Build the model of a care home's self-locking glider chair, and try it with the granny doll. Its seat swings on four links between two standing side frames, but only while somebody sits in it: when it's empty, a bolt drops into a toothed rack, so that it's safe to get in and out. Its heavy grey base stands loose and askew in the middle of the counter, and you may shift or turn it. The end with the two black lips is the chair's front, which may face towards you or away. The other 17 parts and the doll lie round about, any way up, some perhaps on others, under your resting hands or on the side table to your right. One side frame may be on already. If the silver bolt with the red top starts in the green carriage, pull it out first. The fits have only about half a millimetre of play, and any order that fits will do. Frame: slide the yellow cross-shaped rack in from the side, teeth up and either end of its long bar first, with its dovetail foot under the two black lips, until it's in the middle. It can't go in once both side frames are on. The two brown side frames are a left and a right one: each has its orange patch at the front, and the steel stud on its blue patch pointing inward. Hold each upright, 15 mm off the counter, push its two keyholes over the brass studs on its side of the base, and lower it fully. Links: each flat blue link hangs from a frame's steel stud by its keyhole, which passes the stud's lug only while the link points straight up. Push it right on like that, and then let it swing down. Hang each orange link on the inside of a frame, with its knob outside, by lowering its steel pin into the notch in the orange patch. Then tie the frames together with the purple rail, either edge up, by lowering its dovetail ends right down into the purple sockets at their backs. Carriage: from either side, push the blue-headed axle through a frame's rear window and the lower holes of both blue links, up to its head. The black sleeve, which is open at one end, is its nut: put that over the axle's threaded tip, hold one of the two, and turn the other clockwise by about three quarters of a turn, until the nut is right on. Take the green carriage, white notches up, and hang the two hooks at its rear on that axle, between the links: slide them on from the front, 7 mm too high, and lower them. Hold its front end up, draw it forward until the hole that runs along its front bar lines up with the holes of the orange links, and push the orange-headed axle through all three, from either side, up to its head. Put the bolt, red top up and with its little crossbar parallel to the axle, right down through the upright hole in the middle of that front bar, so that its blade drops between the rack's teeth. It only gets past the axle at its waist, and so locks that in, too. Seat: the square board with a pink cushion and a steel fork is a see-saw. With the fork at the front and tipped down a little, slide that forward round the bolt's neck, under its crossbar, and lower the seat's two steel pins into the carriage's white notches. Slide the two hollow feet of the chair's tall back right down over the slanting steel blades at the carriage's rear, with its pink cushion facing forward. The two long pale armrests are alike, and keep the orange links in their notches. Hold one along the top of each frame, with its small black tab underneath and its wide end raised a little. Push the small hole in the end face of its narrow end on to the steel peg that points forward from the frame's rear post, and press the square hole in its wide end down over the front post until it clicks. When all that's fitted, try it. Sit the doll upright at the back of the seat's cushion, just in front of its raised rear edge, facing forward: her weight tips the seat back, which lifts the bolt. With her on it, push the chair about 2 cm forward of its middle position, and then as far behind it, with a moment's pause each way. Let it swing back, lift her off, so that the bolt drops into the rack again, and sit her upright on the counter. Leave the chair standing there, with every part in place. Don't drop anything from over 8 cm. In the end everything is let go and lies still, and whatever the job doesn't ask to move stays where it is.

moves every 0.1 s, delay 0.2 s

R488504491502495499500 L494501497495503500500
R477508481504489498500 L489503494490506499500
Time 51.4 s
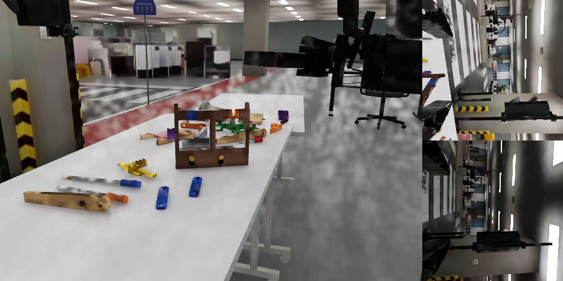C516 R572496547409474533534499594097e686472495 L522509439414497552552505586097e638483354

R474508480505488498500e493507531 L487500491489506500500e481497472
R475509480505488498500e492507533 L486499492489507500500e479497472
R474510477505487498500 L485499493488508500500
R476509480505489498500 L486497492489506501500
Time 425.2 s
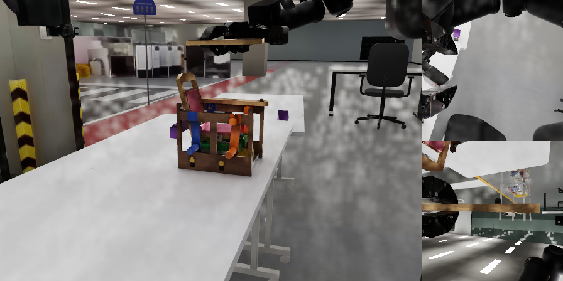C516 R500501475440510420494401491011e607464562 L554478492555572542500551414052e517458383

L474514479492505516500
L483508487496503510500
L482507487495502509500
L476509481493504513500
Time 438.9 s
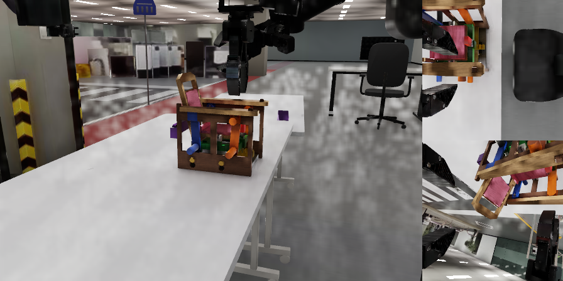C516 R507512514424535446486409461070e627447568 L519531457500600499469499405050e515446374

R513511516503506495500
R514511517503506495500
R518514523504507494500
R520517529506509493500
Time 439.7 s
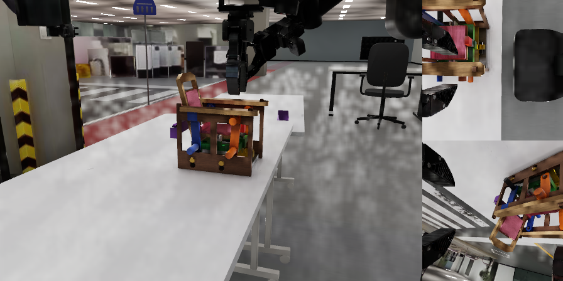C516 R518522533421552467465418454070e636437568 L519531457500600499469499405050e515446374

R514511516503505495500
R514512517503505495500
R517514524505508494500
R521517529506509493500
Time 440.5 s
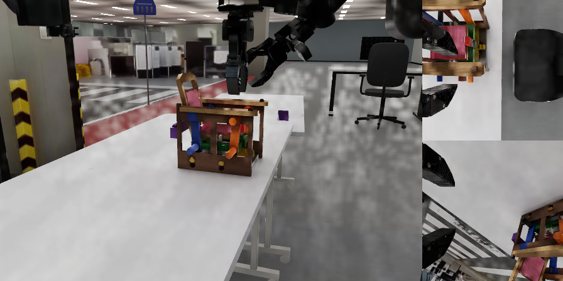C516 R530532552426566491445431453070e640430567 L519531457500600500469499405050e515446374

R514510519504506496500
R514511518503506495500
R518514523504507494500
R521516529506509493500
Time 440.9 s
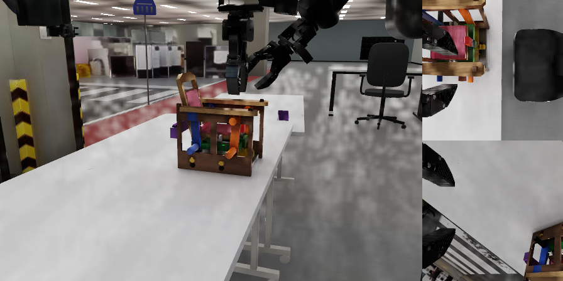C516 R536536561430571503436438455070e640428567 L519531457500600500469499405050e515446374

R515512519504506495500
R513511518503505496500
R517514525505508494500
R521516530506509493500
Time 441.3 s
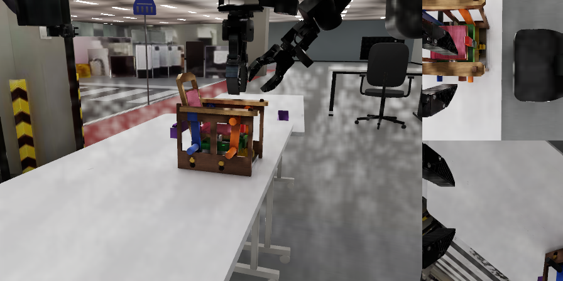C516 R542540571436576514427446458070e640428567 L519531457500600500469499405050e515446374

R514511517503505496500
R514511519504506496500
R518514525505508494500
R521517528505508493500
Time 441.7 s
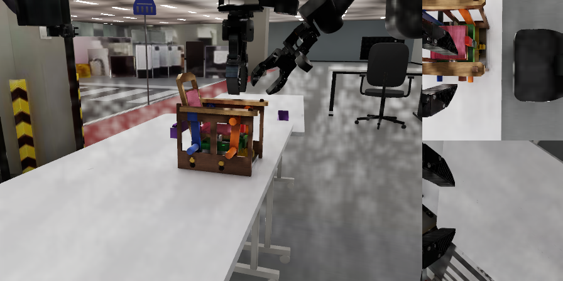C516 R547544580443578526420454462070e640430567 L519531457500600500469499405050e515446374

R514511519504505495500
R514511519504506496500
R517513524505508495500
R521516528505509493500
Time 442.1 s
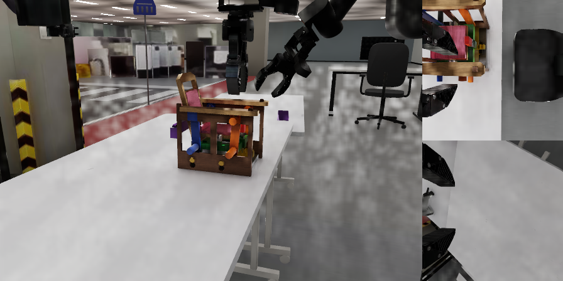C516 R554549590452580536413463467070e639432567 L519531457500600500469499405050e515446374

R514511518503505495500
R514510519504505496500
R518513526505508494500
R521516529506509493500
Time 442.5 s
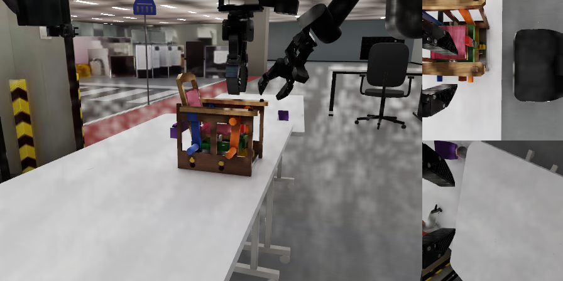C516 R560554599462581545408471474070e638437568 L519531457500600500469499405050e515446374

R513510519504505496500
R514511518504505496500
R518513525505508494500
R521516528505509493500
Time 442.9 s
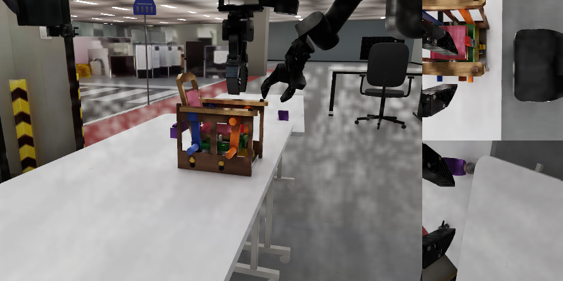C516 R566558608473579554404480482070e636442568 L519531457500600500469499405050e515446374

R513509520504505496500
R513509520504506496500
R518512526505508494500
R517513528506508494500
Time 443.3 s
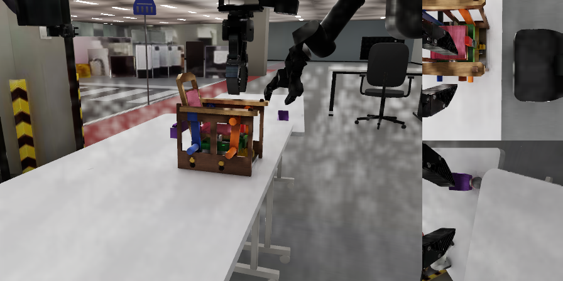C516 R572563618485577561401488491070e634448567 L519531457500600500469499405050e515446374

R512508520504505496500
R510507515503504497500e500516496
R511507516504505497500e499517495
R513509513503505497500
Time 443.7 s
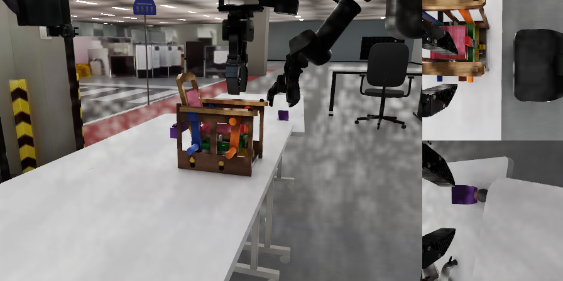C516 R577567627496574567400495499070e631455566 L519531457500600500469499405050e515446374

R509506512502504497500
R507504511502503498500
R505503508
R505504506501502498500
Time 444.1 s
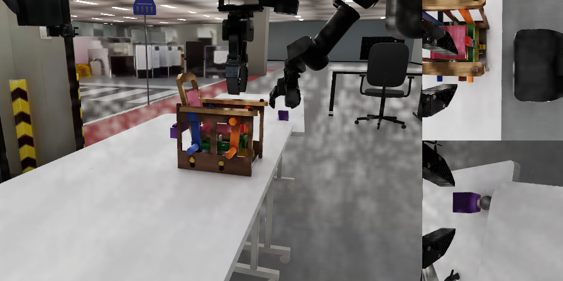C516 R581569632503571570400499505070e630460565 L519531457500600500469499405050e515446374

R505504506501502498500
R503504505501501499500
R505503507501501498500
R503502504
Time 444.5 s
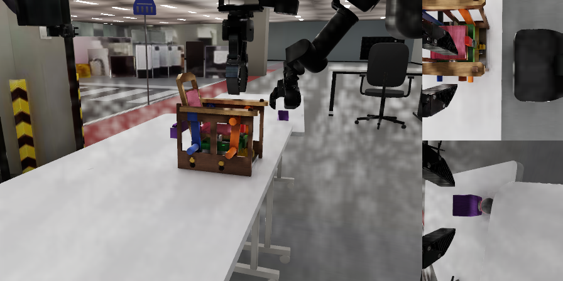C516 R583570634506570571400501508070e629462564 L519531457500600500469499405050e515446374

R501501502
hold
hold
hold
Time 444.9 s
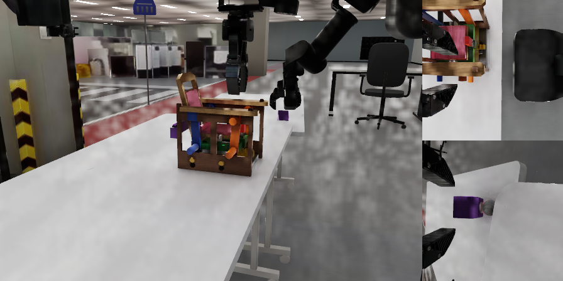C516 R584571636508569572400502509070e628464563 L519531457500600500469499405050e515446374

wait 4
R502510510500501500500
R503521521
R503514517
R503507513
R501508511
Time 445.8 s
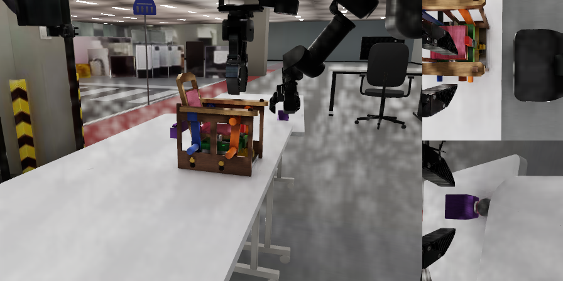C516 R584576640508569571400502509070e626468562 L519531457500600500469499405050e515446374

R501510510
R502509511
R501505507501501501460
R501501503501501501460
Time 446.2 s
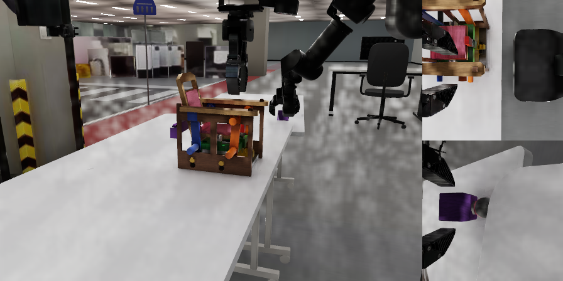C516 R585580645508569572400502509070e623472560 L519531457500600500469499405050e515446374

R500500500500501501460
R501499501500500500460
R500499501500500500460
R500499501500500500460
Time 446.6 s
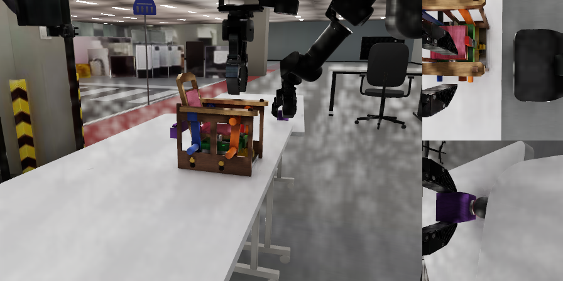C516 R585581646508569572400502510046e621474559 L519531457500600500469499405050e515446374

R500494500
R500488500
R501475501
R500466501
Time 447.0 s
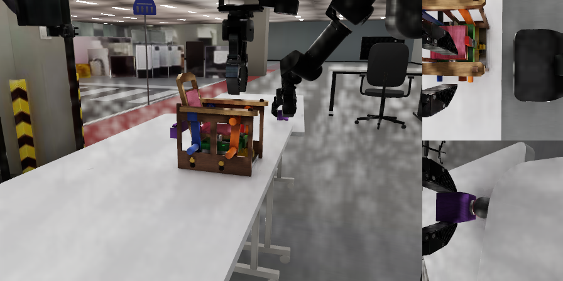C516 R585579645508569572400502510046e622472560 L519531457500600500469499405050e515446374

R499462502
R498463500
R499478500
R498493500
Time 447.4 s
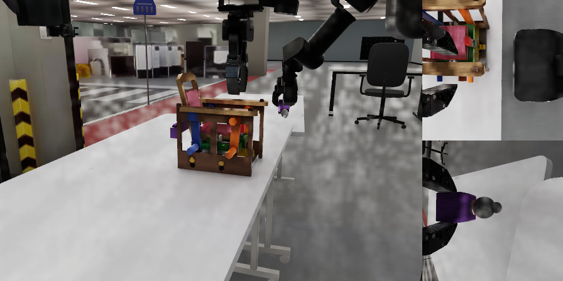C516 R585566646509569572401502510046e628462564 L519531457500600500469499405050e515446374

hold
hold
hold
hold
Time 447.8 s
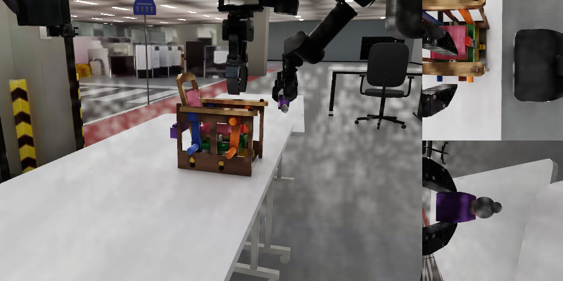C516 R585563646508569572400502510046e629458566 L519531457500600500469499405050e515446374

R494495487495499500490 L501497506503503503516
R487490474491498501490 L502494511505507506516
R482486471490496501490 L505492513506508508512
R488491482494497501490 L504495509504505505505
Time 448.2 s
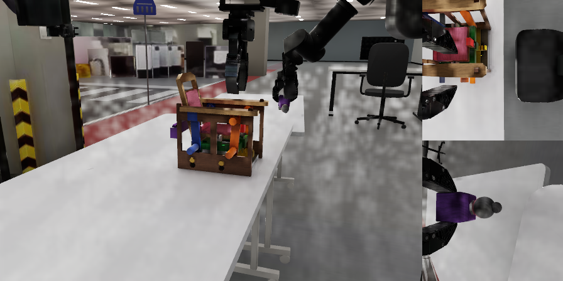C516 R584562642508573568400503509046e630455566 L519530458496600502467501406058e515446374

R488491482494498501490 L505495508503505504500
R486490474491497500490 L503494511505507507500
R480486470490496501490 L506493514506509508500
R487490482494498501490 L505496508503506504500
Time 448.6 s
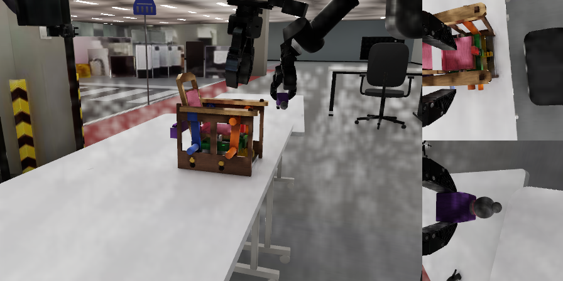C516 R580559632506580559400503505046e632448568 L519527462487599509459503409066e515445374

R488490482494498501490 L504496508503505504500
R486489474491497500490 L504494512505507507500
R480486470490496501490 L507493514506508507500
R487490483494497501490 L506496508503505504500
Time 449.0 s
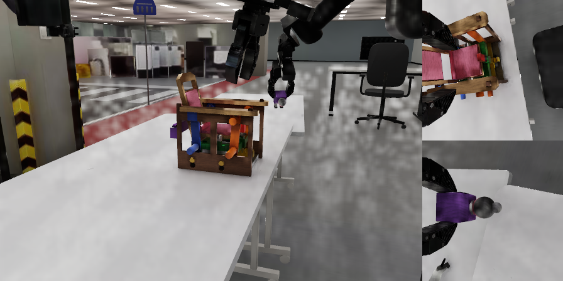C516 R575555622504587550400504501046e634443568 L520525467479596517450505413066e515444374

R488490483494497501490 L505497508503505505500
R486489474491497501490 L504495512505508507500
R480486470490497501490 L507494513506509507500
R487490483494498501490 L505496507503505504500
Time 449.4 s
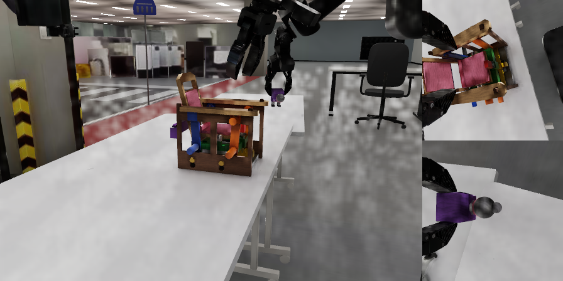C516 R570552612502592539400503497046e634439568 L521522471472593525443505418066e514444375

R487490482494497501490 L506496507503505504500
R486489474491497501490 L504494512505507507500e501506501
R481486469489496502490 L507494513505509508500e501507501
R488489483494498501490 L507497508503506504500
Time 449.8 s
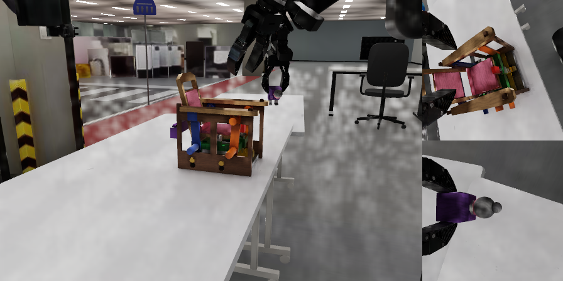C516 R565548601501596528400502493046e634438569 L522520475467588534435505424066e514444375

R488490483494498501490 L507497509504505504500
R485489474491497500490 L505495512505507506500
R481487470490496501490 L508495512505509506500
R487491483494498502490 L505497507503505504500
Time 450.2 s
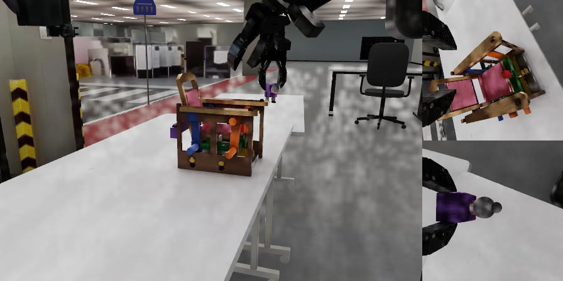C516 R561544591500599516401501490046e634437569 L523517480462582543428503430066e515446375

R488491483494498501490 L505497507503505505500
R486488474491497500490 L505494512505507507500
R480486469489496502490 L508495513505509507500
R487491483494498502490 L506498507503506504500
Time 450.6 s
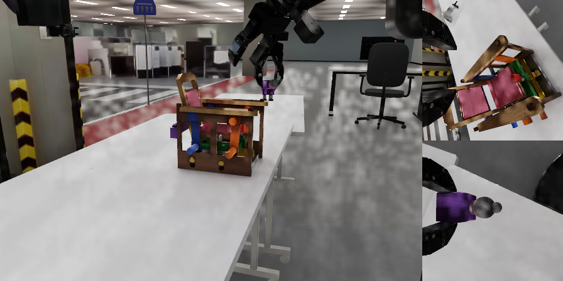C516 R556541581499600504401500486046e632439569 L523514484459575552422501437066e515446375

R488491483494498501490 L506498507503505504500
R486489474491497500490 L506495512505507507500
R481486468489496502490 L508495512505508507500
R487491482494498501490 L507499507502505504500
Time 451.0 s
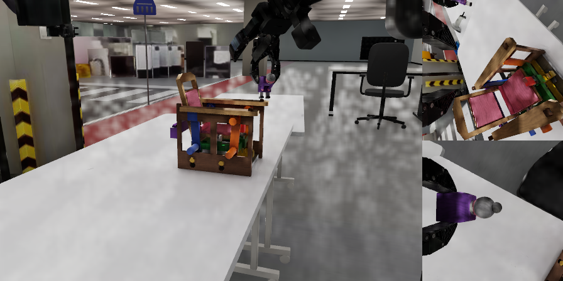C516 R551537571499600492402498483046e630441569 L524512489457568560417497444066e515446376

R488491483494498501490e495513499 L506498507502505504500
R485488474491497501490 L505495511505508507500
R483488468489497501490 L506495512505509508500
R489492481493498501490 L505499506502505504500
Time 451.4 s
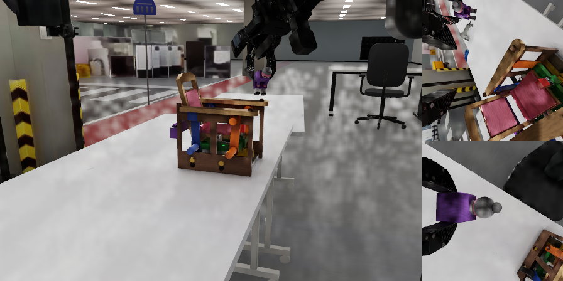C516 R546533561499598480402495479046e627446569 L526509493457560568413493452066e515447377

R488491482493498502490 L505498507503505504500e501507500
R485488475491497501490 L505495512505507507500e501508500
R482486468490496501490 L505496512505507507500
R487490481494498501490 L503499507503504504500
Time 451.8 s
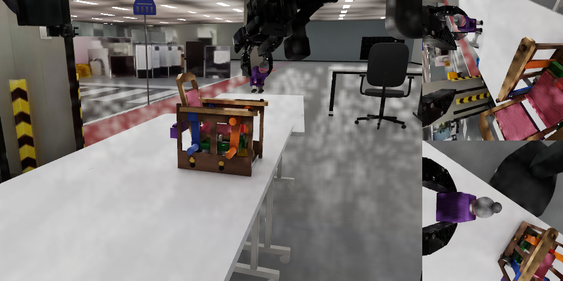C516 R541530551500595468403492477046e624451568 L528506498459551576409487460066e515448377

R488490481493498502490 L504499507503505504500
R486488474490497501490 L505496511504507507500
R483487468489497501490 L505496512505508507500
R487491481494498501490 L504498508503505504500
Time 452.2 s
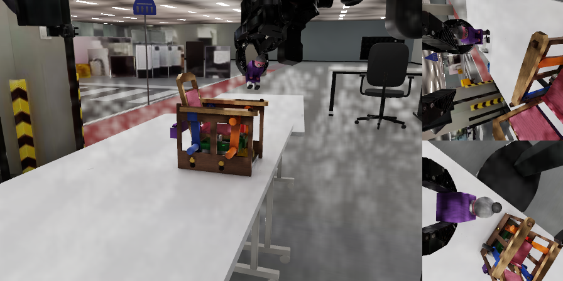C516 R537526541501590457404489474046e619456567 L529504502461542582408481466066e515450377

R488491482494498501490 L501502501
R486488475491498501490 L501502500
R484487470490497501490 L501502500
R489491481493498501490 L501502500
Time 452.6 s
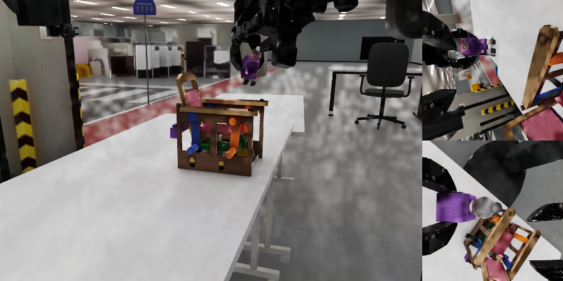C516 R532522531502585447405485473046e614461565 L529503504464537586407478470066e515450377

R491493485494498501490 L501502500
R492493485494498501490 L501502500
R491493484495498501490
R493495488496499500490
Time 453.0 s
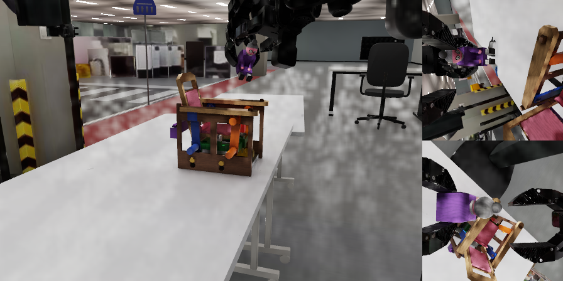C516 R528518523504579438406482471046e609464563 L530503504464537585407478471066e515450378

R494495490496499500490e493496500
R496496492497499500490e494494502
R496497494
R496497494498499501490
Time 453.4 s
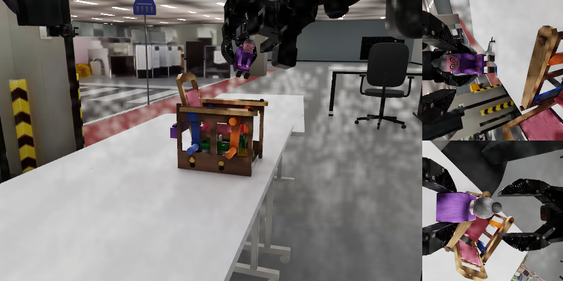C516 R525517518505575434406480471046e606465562 L530503504464537585407478471066e515450378

R496496492497499501490
R496496492497499501490
R497497496
R498498498
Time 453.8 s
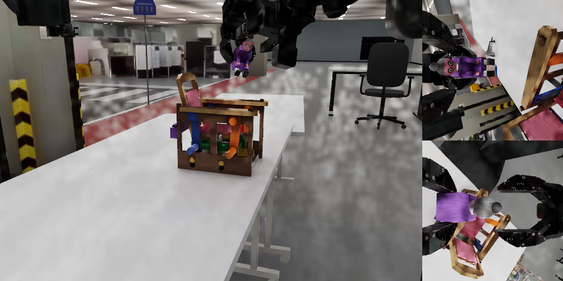C516 R524516515505573432407479471046e605465561 L530503504464537585407478471066e515450378

R499498499e499494502
R499498499e499494502
hold
hold
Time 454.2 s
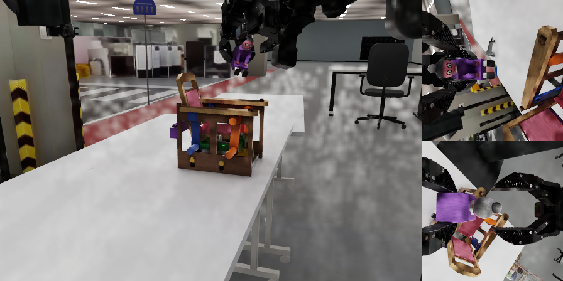C516 R524515514506572431407479470046e604465561 L530503504464537585407478471066e515450378

hold
hold
hold
hold
hold
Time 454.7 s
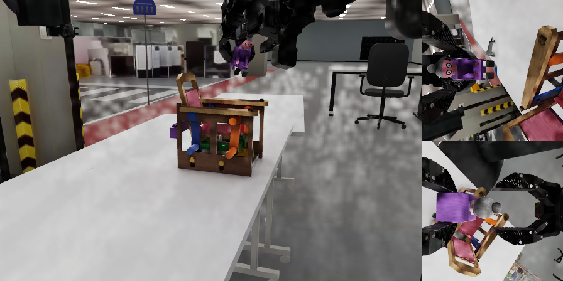C516 R524515515505572431407479470046e604464561 L530503504464537585407478471066e515450378

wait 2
L497503508
L494506515
L493505516499499499500
L495502511
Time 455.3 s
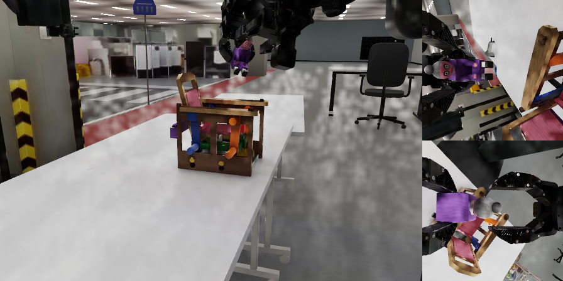C516 R523515514505572431407478470046e604464562 L529505506464538586407477471066e515450379

L496500509
L496502508
L496502507
L497501505
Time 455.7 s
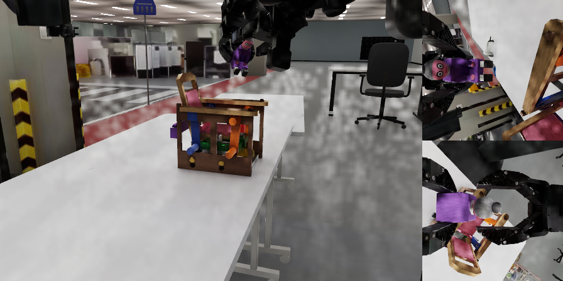C516 R523515515505572431407478470046e604464562 L527506511464539585407478471066e515451384

L497501505
L497501506
L497501507
L497500506
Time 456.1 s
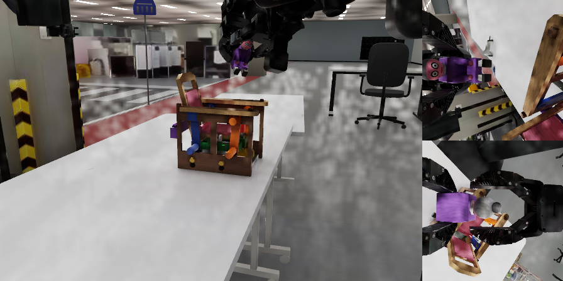C516 R523515515505572431407478470046e604464562 L526507513464539585407478471066e515452385

L498499503501500500460
L499499501501500500460
L500499500500499500460
L500499500500499500460
